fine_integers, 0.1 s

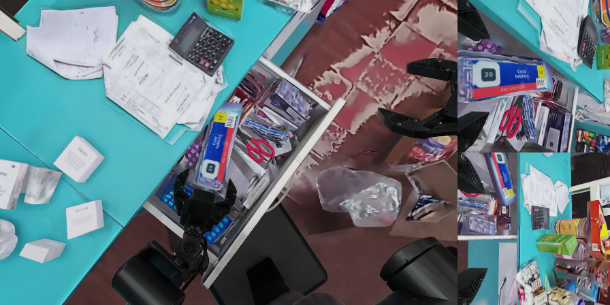R 266 -440 203, 75 32 -58, 38 -93 -2, 103. L 327 -59 -25, 55 -52 -65, -73 -68 -7, 103. Camera 264 -71 753, 11 -8 -99, -54 -84 1
26640,-43957,20283,-25881,-4950,-13291,10300,32690,-5918,-2495,23970,-10851,11359,10300

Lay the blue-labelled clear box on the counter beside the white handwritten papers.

26640,-43957,20283,-25881,-4950,-13291,10300,33847,-6928,-3854,23961,-10862,11346,10300
